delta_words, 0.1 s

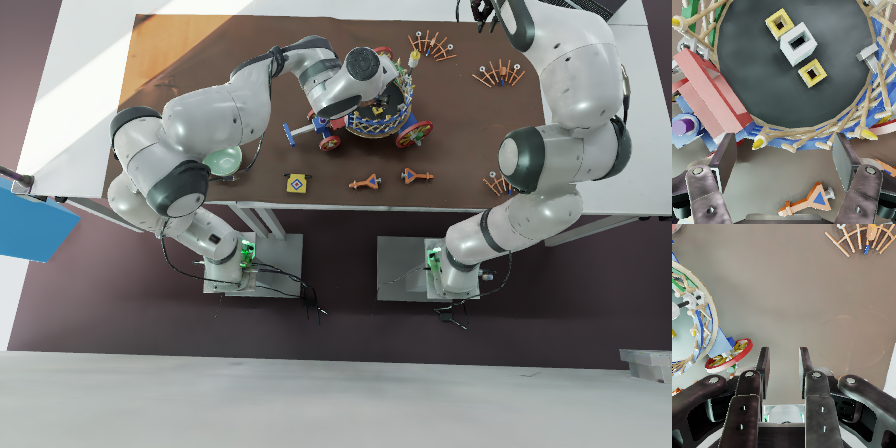R 406 767 751, 5 100 -2, 100 -5 -2, 26. L 87 921 615, 9 94 34, 98 -3 -20, 75. Camera 1142, 0 97 25, 100 0 0

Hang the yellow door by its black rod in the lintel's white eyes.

R right 0 close 1 L left 39 down 15 near 23 tipnear 5 ccw 1 tipleft 2 open 8
